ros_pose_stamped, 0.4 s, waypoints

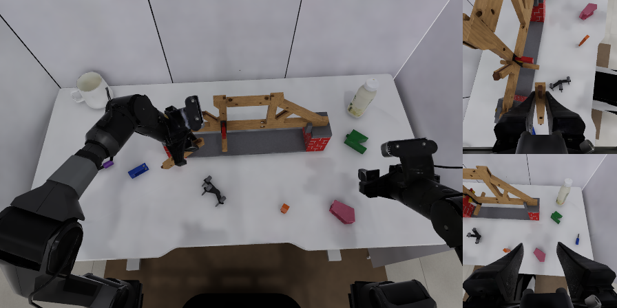R 237 -272 258, 62 10 -78, 13 -99 -1, 60. L 341 135 190, 17 -40 -90, -97 -23 -8, 17. Camera -5 23 834, 44 2 -90, 1 -100 -2
right_pose: {position: {x: 0.2367, y: -0.2718, z: 0.2576}, orientation: {x: -0.940, y: -0.062, z: -0.334, w: 0.029}}
right_gripper: {position: 0.0599}
left_pose: {position: {x: 0.3406, y: 0.1350, z: 0.1904}, orientation: {x: 0.761, y: -0.609, z: 0.195, w: 0.106}}
left_gripper: {position: 0.0172}

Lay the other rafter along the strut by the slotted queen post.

right_pose: {position: {x: 0.2368, y: -0.2718, z: 0.2579}, orientation: {x: -0.940, y: -0.062, z: -0.334, w: 0.028}}
right_gripper: {position: 0.0602}
left_pose: {position: {x: 0.3281, y: 0.0768, z: 0.2235}, orientation: {x: 0.776, y: -0.548, z: 0.227, w: 0.214}}
left_gripper: {position: 0.0000}
